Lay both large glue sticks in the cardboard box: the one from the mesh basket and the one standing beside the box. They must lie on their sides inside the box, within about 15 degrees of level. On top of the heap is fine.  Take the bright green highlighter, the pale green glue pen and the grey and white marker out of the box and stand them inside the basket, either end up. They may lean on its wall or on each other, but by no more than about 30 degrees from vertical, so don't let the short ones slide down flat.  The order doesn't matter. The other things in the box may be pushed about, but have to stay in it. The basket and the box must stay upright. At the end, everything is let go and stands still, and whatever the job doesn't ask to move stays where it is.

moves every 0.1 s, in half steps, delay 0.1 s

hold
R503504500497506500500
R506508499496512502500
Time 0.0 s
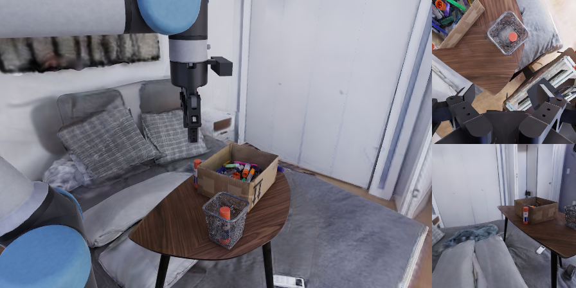C525 R483559385499600501520501402085

R510514500493520503500
R513520499492528501500
R517526500487534501500
R520532500484542501500
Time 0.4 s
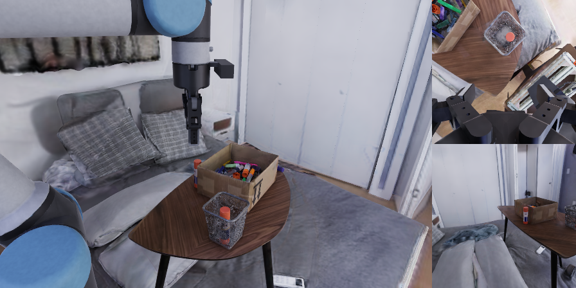C525 R484561385498600499513499401085

R523536499482550502500
R526542499478556499500
R527546500477562498500
R530550499475566494500
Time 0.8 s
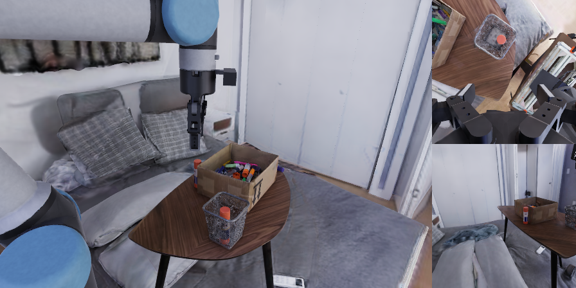C525 R487565384497600492493492401085

R532554500473570493500
R532558500471574489500
R532560500469576488500
R532562500469578485500
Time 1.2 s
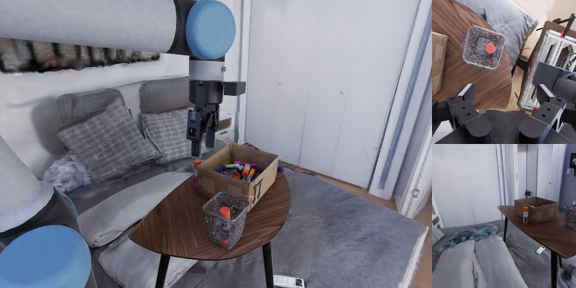C525 R491571384496598482465482408085

R532564500467578481500
R532564500467578477500
R532566500467576474500
R530566502468574472500
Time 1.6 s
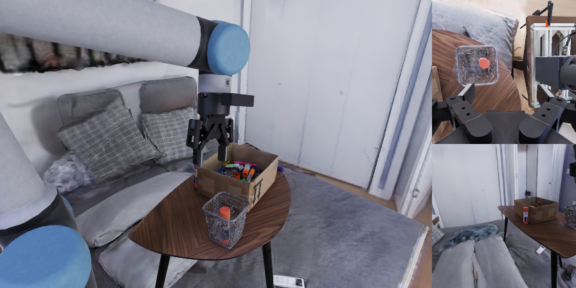C525 R495578384495596471436475428085

R530566502468572470500
R528564503469568468500
R525562503470564466500
R523560502473560466500
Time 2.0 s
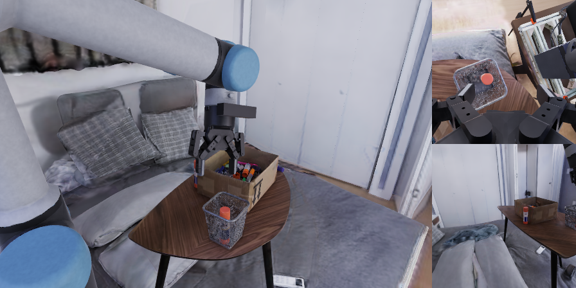C525 R498586385496591460415476454085

R520556502474556467500
R519554501477552466500
R518548503479548468500
R515544503479542470500
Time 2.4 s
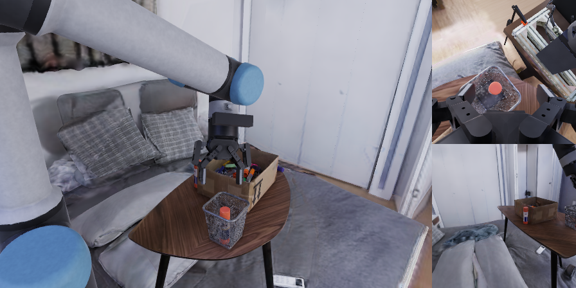C525 R501593385497587451404485478085

R513540502483536473500
R510534503485530477500
R506526502488522482500
R504520501492516487500
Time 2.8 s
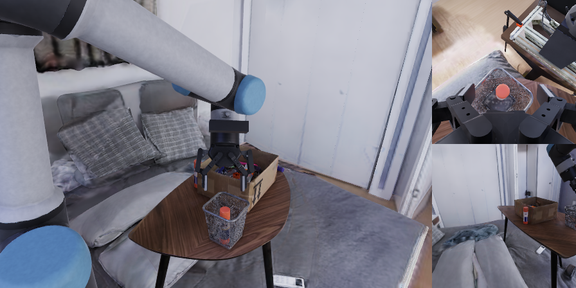C525 R503598385499583445400495495085

R502512501496510492500
R502508501496506495500
R500504500
hold
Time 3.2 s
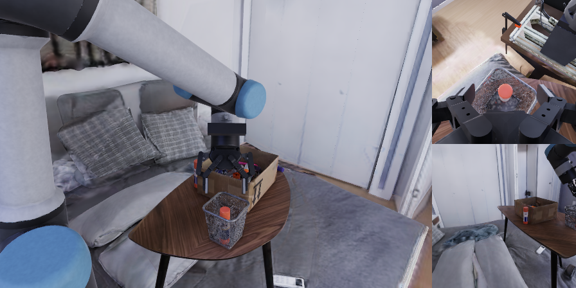C525 R503599385499582443400500501085

hold
hold
hold
hold
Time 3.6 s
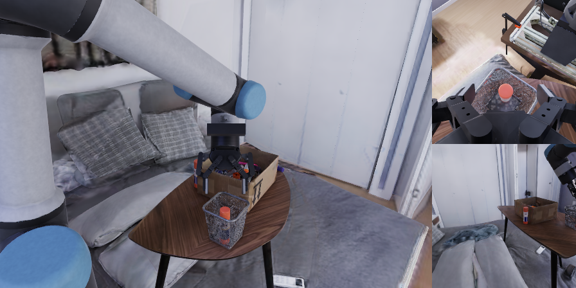C525 R503600385500582442400500501085

hold
R500512500502498501460
R500524500500498500460
R500536500500500500460
R501544498
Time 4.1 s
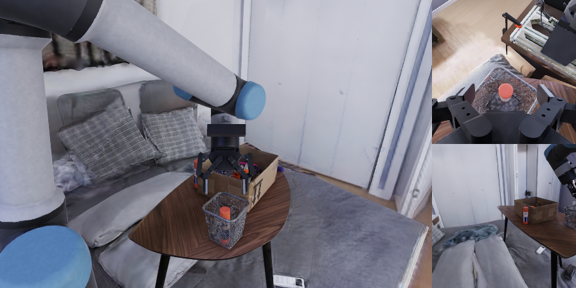C525 R504600385500582442400500501080

R500548497500500500461
R500550497500500500477
R500552497500500500492
R500548497500500500492
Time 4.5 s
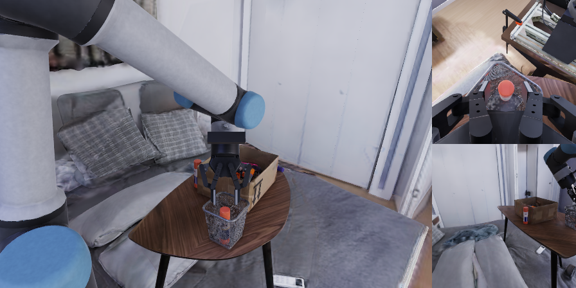C525 R504606385500582442400500500042

R500540497
R500532497
R498522496
R498516496
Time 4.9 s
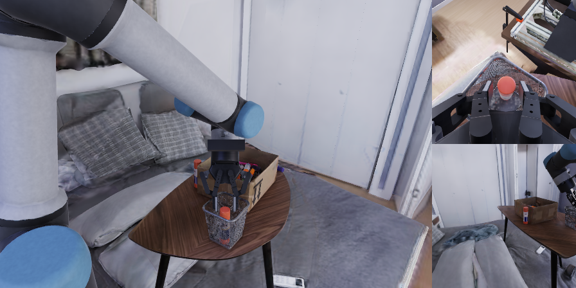C525 R504610385500582442400501500037

R498510496
R498506496
R500504497499500502463
R500504497499500502463
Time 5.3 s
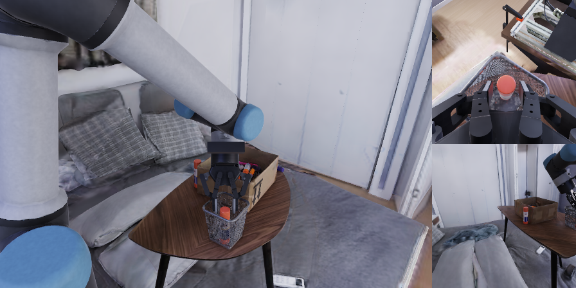C525 R504611385500582442400501500037

R500504497499500502463
hold
R498502499500500500472
R498498499500500500475
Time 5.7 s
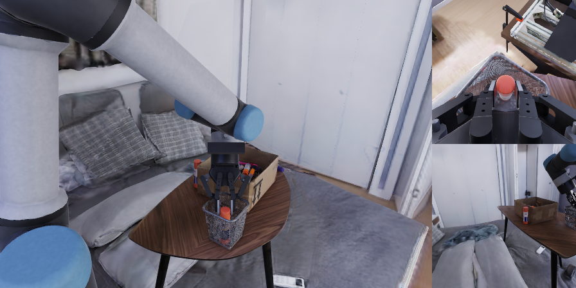C525 R504612385500581442400500500025

R500498500500500500475
R500498500500500500475
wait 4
R501486498503498502490
R504474498507496505490
R506464499510494507490
R508456499512492511490
R510452500513492512490
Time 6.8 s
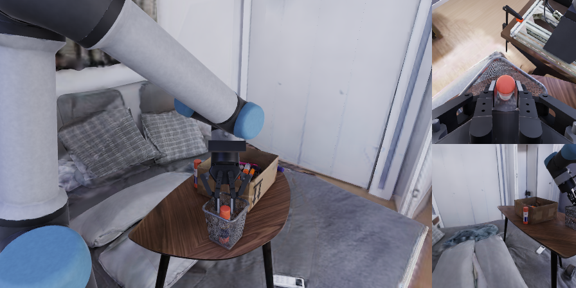C525 R504610385499582443400498499025

R510460500511494508490
R509460501511494508490
R510458503511492508490
R512454504513492509490
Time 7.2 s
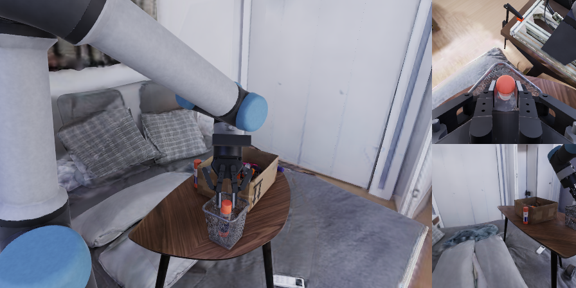C525 R504605384497585447400494495025

R512450504515490510490
R512448504515490510490
R512452504515492510490
R514452505515490510490
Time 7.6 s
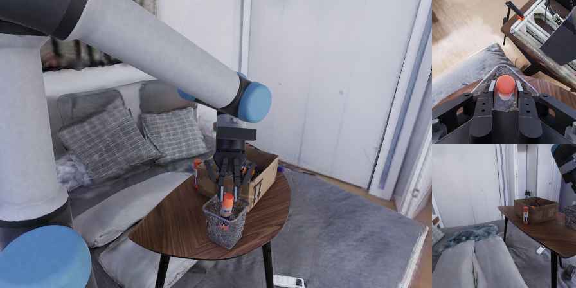C525 R505600384495587451401489491025

R514452508516490512490
R513452509515490513490
R515450510517490514490
R515448510517488514490
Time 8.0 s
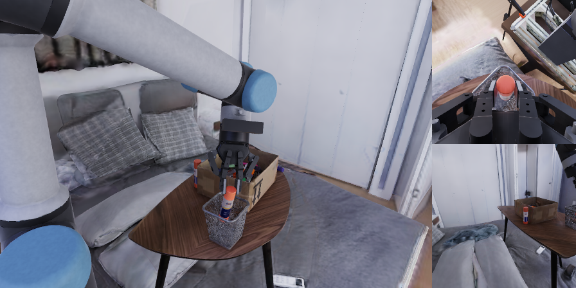C525 R506595385492589456402485486025

R513456509515490510490
R512456514516490512490
R514458518516490512490
R515456520518488513490
